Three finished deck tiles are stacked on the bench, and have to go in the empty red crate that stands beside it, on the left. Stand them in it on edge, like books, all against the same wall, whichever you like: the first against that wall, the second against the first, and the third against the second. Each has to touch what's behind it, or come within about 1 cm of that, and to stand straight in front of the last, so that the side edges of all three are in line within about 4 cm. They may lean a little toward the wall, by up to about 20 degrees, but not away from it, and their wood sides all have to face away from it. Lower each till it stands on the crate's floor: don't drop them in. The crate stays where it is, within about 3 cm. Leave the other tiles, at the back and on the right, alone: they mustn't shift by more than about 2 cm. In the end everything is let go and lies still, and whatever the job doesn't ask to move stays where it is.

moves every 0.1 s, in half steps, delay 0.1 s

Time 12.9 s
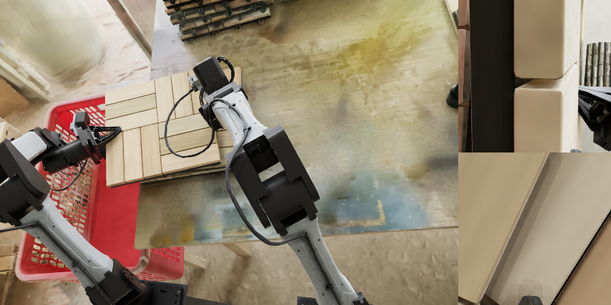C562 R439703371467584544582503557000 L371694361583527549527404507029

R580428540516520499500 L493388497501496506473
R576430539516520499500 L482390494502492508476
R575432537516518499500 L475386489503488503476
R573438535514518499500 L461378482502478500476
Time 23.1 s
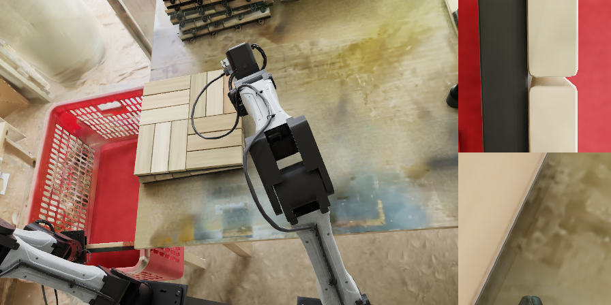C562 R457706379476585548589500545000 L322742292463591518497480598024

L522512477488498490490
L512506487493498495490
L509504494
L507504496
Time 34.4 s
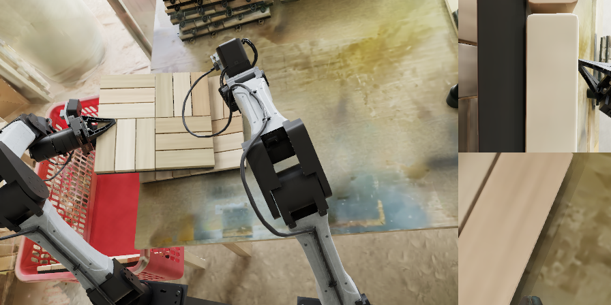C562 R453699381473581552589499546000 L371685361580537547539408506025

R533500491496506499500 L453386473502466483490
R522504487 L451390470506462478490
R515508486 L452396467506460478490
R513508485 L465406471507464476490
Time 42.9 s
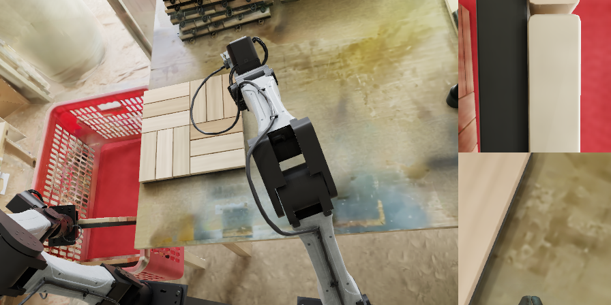C562 R458701381476583551590500544000 L325725306461589524499473596024

R485548495493496497500 L535598417474494491490
R487548495493496497500 L540586422474496491490
R487546495493496497500 L539576426476496491490
R489538496493496497500 L541560432477496491490
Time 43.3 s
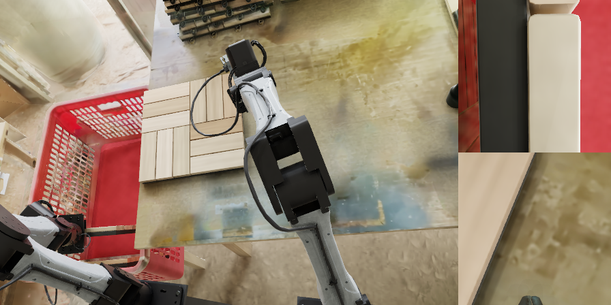C562 R457705380476584549590500544000 L324734302460589523498474597024

R489534498495496497500 L543556432477496491490
R491534496495498497500 L549556432477496489490
R490538494493496497500 L553560433474496485490
R490542492493496497500 L559562430474494483490
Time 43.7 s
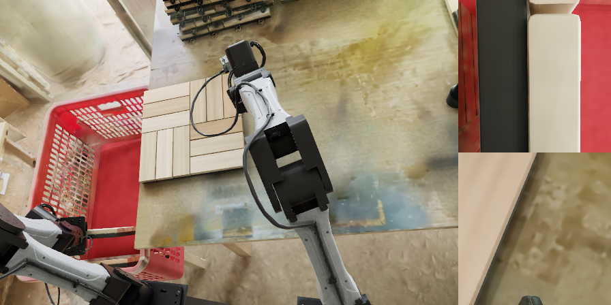C562 R456706381476584549590500545000 L322737302457587524499473596024

R490540492493496497500 L560558428473494481490
R492538491493496497500 L560556428473494481490
R490538492493496497500 L558556428474494483490
R490536494493496497500 L559552430474496483490
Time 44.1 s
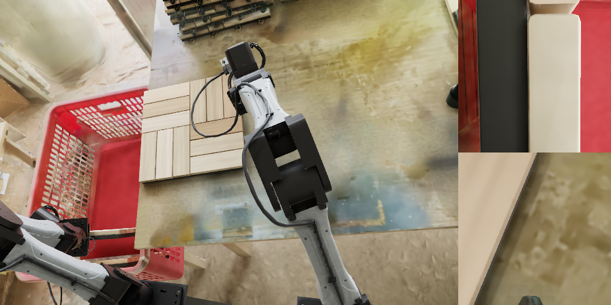C562 R456708381476585548589500545000 L322740302457587524499473596024

R492534491493496497500 L561548430474496483490
R492532490493496497500 L561542430473496481490
R494530489493498497500 L561542430473494481490
R494530489495498497500 L562542429473494481490
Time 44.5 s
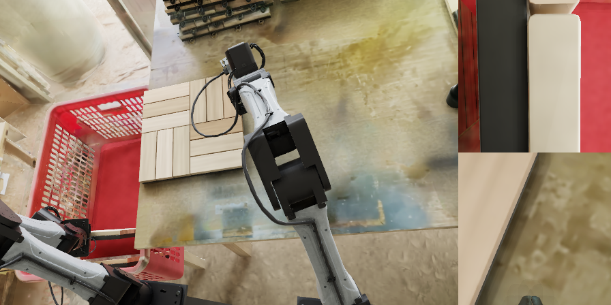C562 R456709382476585548589500545000 L322741302457587524500473596024

R494530489495498497500 L562542429473494481490
R494526491495498497500 L559540432473494481490
R498522492 L547534443478496484490
R501512496 L530522461483496489490
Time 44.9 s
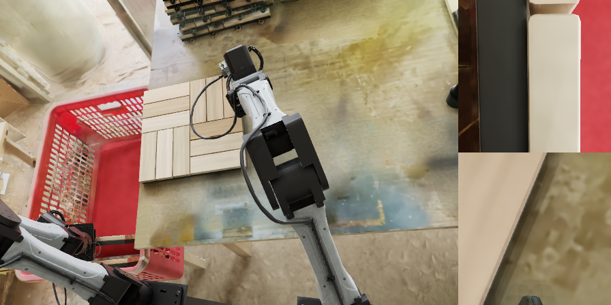C562 R454711381476586546589501546000 L326744297460590519497478598024

R503504497 L518510480490498494490
L509504492495500497490
L509504494495500497490
L509504494
L509502494
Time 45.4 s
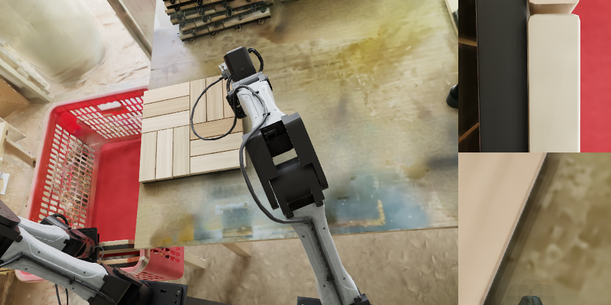C562 R454712380476586545589501546000 L328745294462591515495482598024

L507502492
L506502490
R500496502 L507502492
R500496502 L507502492
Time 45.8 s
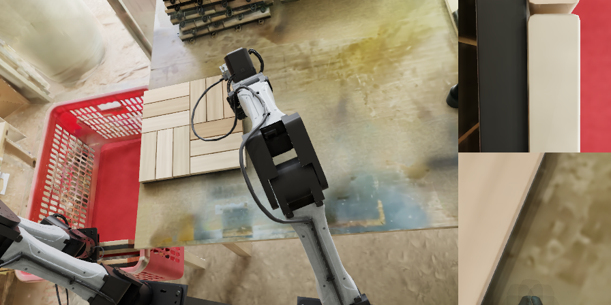C562 R455713380476586545589501546000 L328745294462591515495482598024

R500496502 L507502492
R500496502 L505502495
R500496502 L505502495
R500496502 L505502497
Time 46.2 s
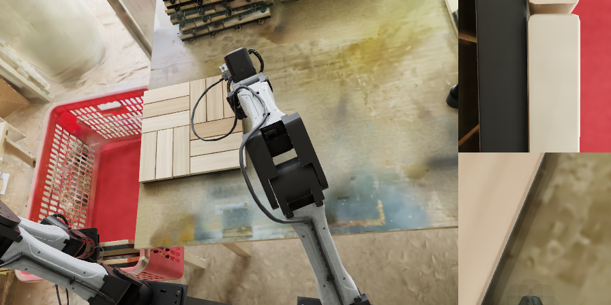C562 R455713380476586545589501546000 L328745293462592513494483598024

R500496502 L504502499
R500496502
R500496502
R500496502
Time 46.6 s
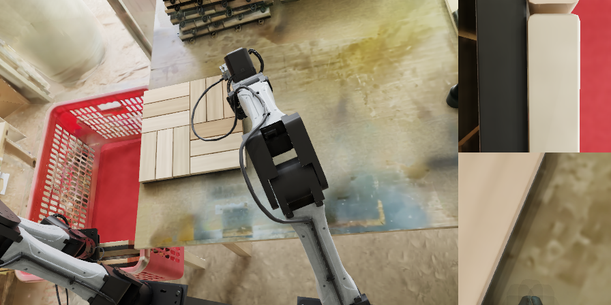C562 R455713380476586545589501546000 L329745293463592513494484599024

R500496502 L502500500500502498514
R500496500 L500500500500502498509
R500496500 L500492500500502500508
L505492495
R500496500 L509468494503498493500
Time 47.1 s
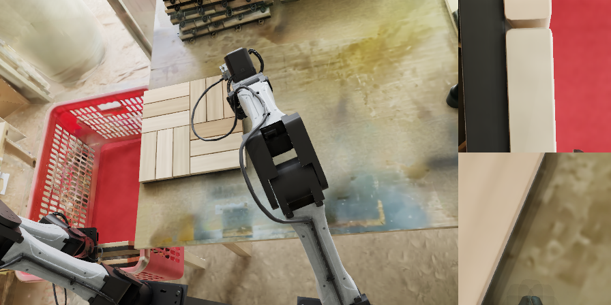C562 R455713380476586545589501546000 L327743293460591512497486599033

L512448491504498491500
L518432498509504486500
L528432504512510479500
L536462507511512473500
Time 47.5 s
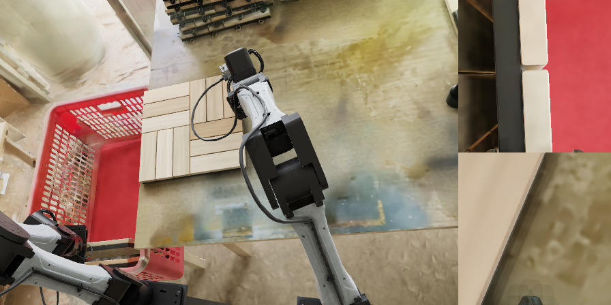C562 R455713380476586545589501546000 L325732293457589514499484599033

L542472526517520466500
L548476543522528458500
L550472559527536455510
L546468570533540454510
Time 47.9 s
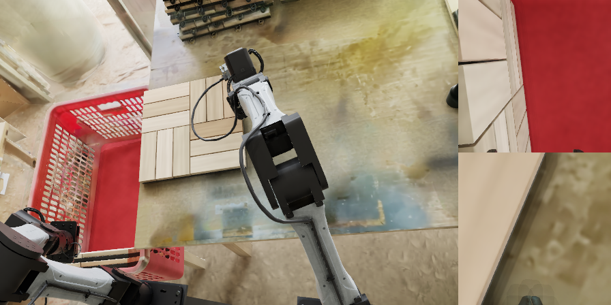C562 R455713380476586545589501546000 L326724296466591523507479597035

L550474569535542454512
L554478568537542451507
L559486567536542449510
L562488569536542447507
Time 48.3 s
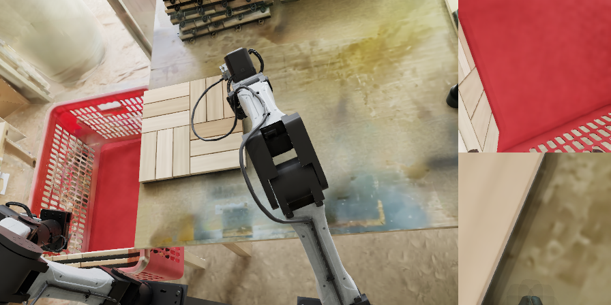C562 R455713380476586545589501546000 L328717307487590541525463590052

L564486570538542449511
L562480570538542451508
L562478570540542450511
L565476572540542450508
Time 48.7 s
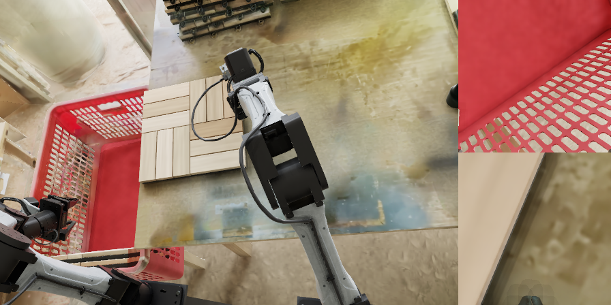C562 R455713380476586545589501546000 L331715315507585552535449579064

R498496502 L567476574542540450510
R498496502 L573474574542540450506
L578472577542540450500
R500496502 L576472578542538450500
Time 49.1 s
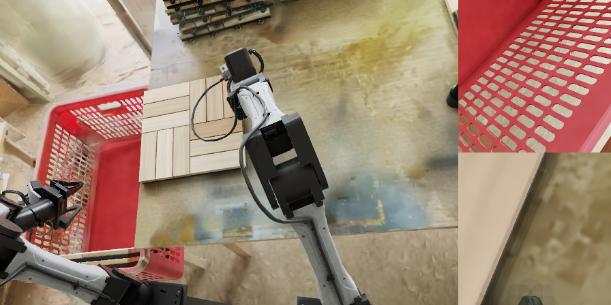C562 R455713380476586545589501546000 L336712325530575559542434562076

R500496502 L579472581542538450500
L581474581542536450500
L583478580540534450500
L582478578538530451500
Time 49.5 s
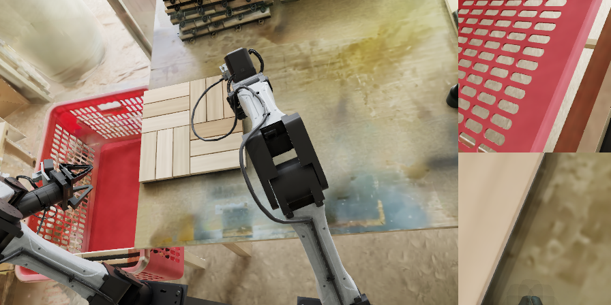C562 R455713380476586545589501546000 L344711338553560560546420539076

L568480559532522456500
L566484557528518457500
L566490559526518460500
L559494555522514460500
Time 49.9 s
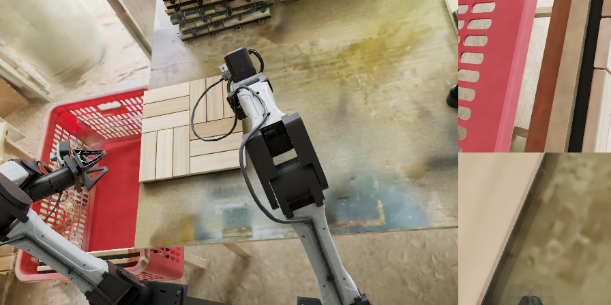C562 R455713380476586545589501546000 L353710349568547557544412519076

R494498501 L566504551514514462500
R492498500500498502500 L572510548508514463500
R492498502 L553506536505508466500
R475498499500494502500 L552506524501506467500
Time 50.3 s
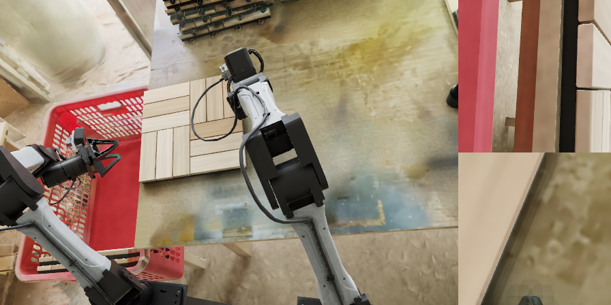C562 R455713380476586545589501546000 L363713358578539549542409505076

R461498498502492502500 L552504513495504468500
R438498497502488502500 L541502510496500470500
R423504492502486502500 L530502508494498471500
R439512493500488500500 L522500506494496471500
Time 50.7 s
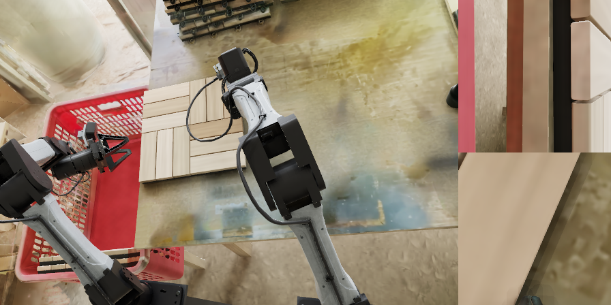C562 R450710380475585547588500548000 L367714360581538546541409502076

R437528485496488501500 L515500503494492471500
R448540485494488501500 L512498499494492471500
R456544487494490499500 L514498499494492471500
R463550488494492499500 L514498499494492471500
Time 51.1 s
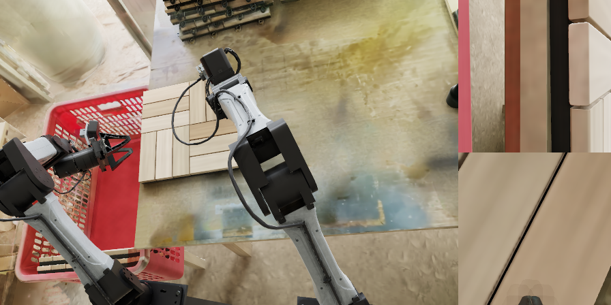C562 R441706380471582549585499553000 L368714360581538545541409502076

R465554487491492498500 L514498499494492471500
R467554489491492498500 L512498499495492475500
R472552492492494500500 L509492502497494478500
R475552489491494498500 L505488503501494485500
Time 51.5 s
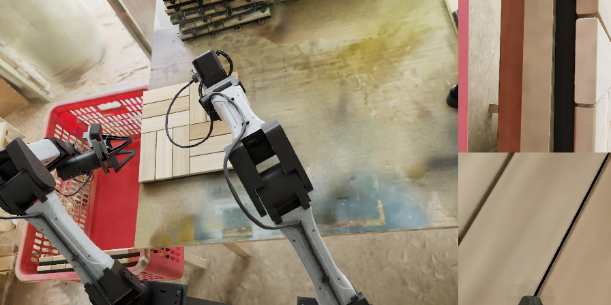C562 R437706380469582549583498555000 L369715360583533545535406505076

R475554487491494498500 L503488503500496490500
R477554489491494498500 L498492502
R479554488491494498500
R483554489491496498500
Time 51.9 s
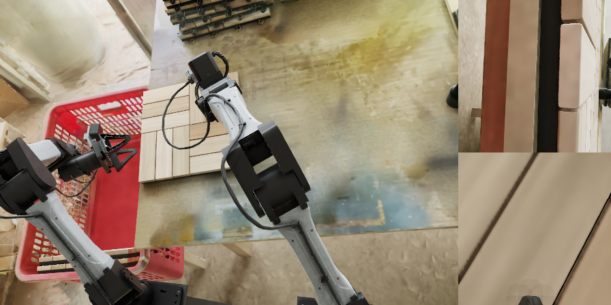C562 R434706379468582548582498557000 L370714360584528547529404506076

R486552491491496498500
R488552492491496498500
R490552492491496498500
R490554492491498498500
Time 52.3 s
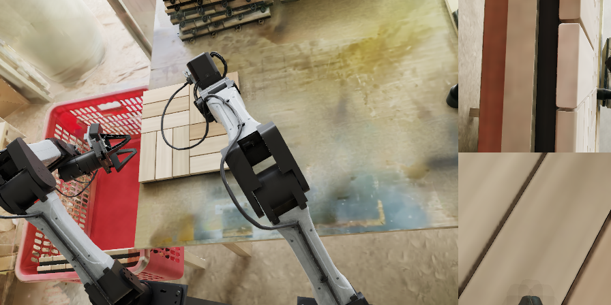C562 R433706379468581548582498557000 L370713360584528547528404506076

R490554490491498498500
R492548490491498498500
R495528495
R498524492
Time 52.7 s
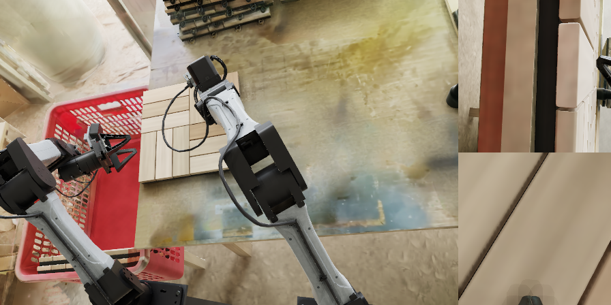C562 R432709379468582547582499558000 L370713360584528547528404506076

R500524492494500499500
R502522489494500499500
R504524489493500497500
R504522489493500497500
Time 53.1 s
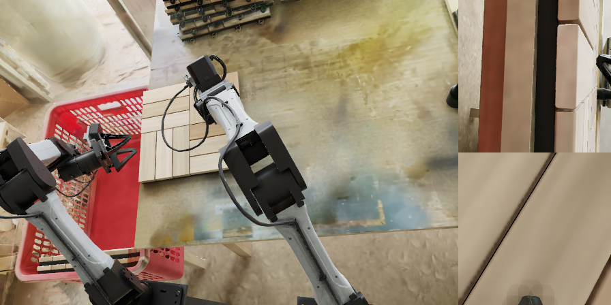C562 R432709379467582547581499558000 L370713360584528547529404506076

R504522489493500497500
R504522489493500497500
R504522489493500497500
R504520489493500497500
R504520489493500497500
R508508490496500499500 L500502500
R512494491 L500502502
R533480493498504500500
R554466494500508500500
R581466495498514498500
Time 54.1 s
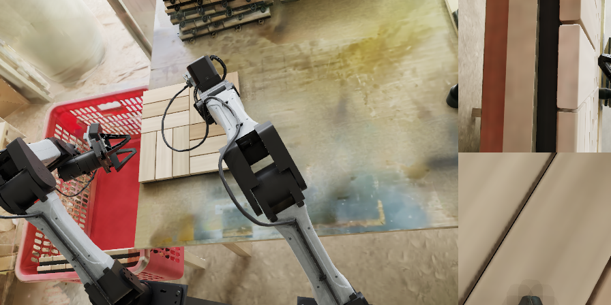C562 R432709379467581548581499558000 L370713360584528547529405506076

R604464500495518497500
R595464504497518497500
R600468507497520495500
R596468508498520492500
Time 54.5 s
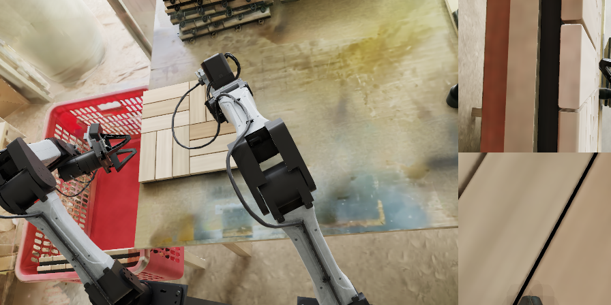C562 R440709379467582546583503555000 L370714360584528547529404506076

R591470505498518492500
R585482504498518490500
R577492504496516489500
R566496502496514489500
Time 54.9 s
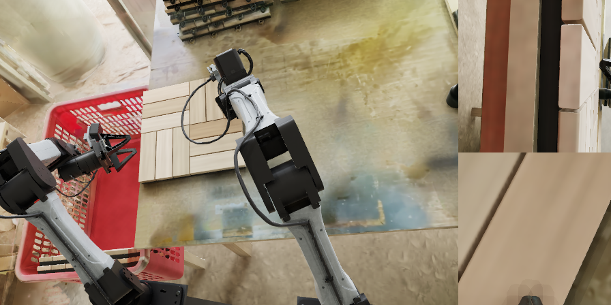C562 R446709380468583546585504552000 L370714360584528547529404506076

R558504502496514489500
R556508502496514489500
R554514503495512487500
R553520501493512487500
R553526501493512487500
R551528501491512488500
R551532501491512486500
R551532501491512488500
R551532497491512488500
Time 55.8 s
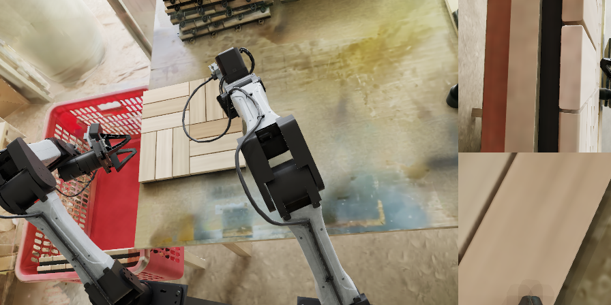C562 R447709380468583546586504551000 L370714360584528547529404506076

R550532495491512488500
R550532495491512488500
R550532495491510488500
R550532495491510488500
R550532495491512488500
R550532495491512488500
R550532495491512488500
R550532495491510488500
R550532495491510488500
R550532495491512488500
R550532495491512488500
R500500500500500500500
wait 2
R509502504
R511496504
R513490503500504498500
R521480502501506496500
R527468502501508496500
R537460502501508494500
R547452500501510494500
R558456502502512491500
R568460502504514491500
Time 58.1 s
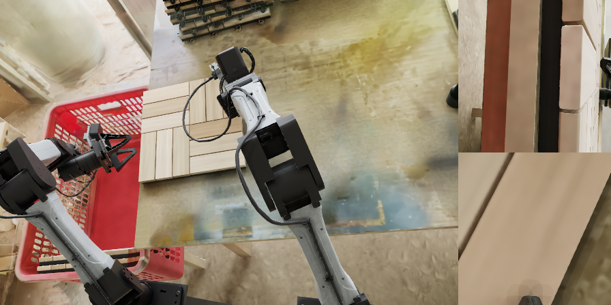C562 R448709380469583546586505551000 L370714360584528547529404506076

R568476502504514491500
R562488501504512491500
R544480507507510492500
R520464518514504497500
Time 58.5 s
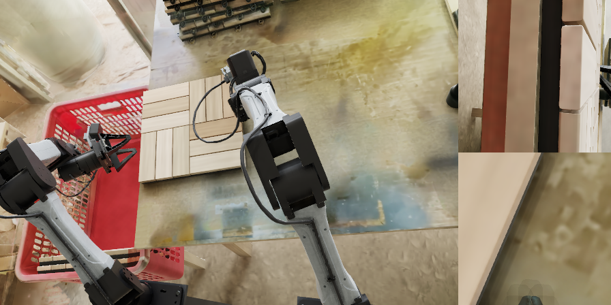C562 R456715378476587542589503546000 L370714360584528547529404506076

R507462523516502501500
R505468522516502501500
R503468524516502501500
R505470522516502501500
